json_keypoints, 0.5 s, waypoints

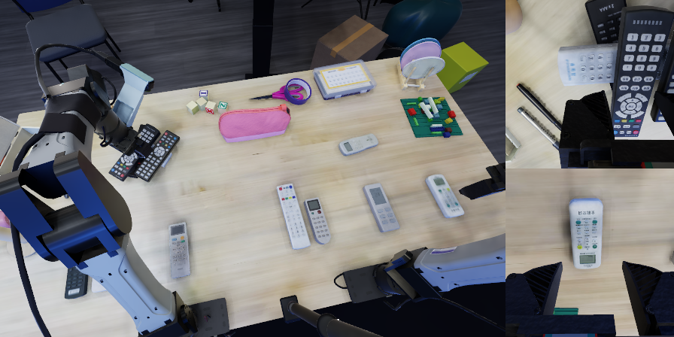R 149 -506 112, 1 8 -100, -1 100 8, 74. L 466 352 69, 18 8 -98, -62 -76 -18, 64. Camera 71 74 661, 40 -8 -91, -19 -98 0
{"right": {"points": [148.1, -515.6, 231.7, 149.4, -552.7, 108.4, 148.2, -459.3, 115.9]}, "left": {"points": [444.3, 341.6, 186.7, 439.8, 319.5, 61.6, 491.8, 383.5, 76.5]}}

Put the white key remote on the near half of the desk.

{"right": {"points": [148.0, -515.6, 231.6, 149.3, -552.9, 108.3, 148.1, -459.1, 115.8]}, "left": {"points": [447.7, 340.5, 172.6, 441.4, 323.1, 47.0, 493.2, 385.9, 63.1]}}
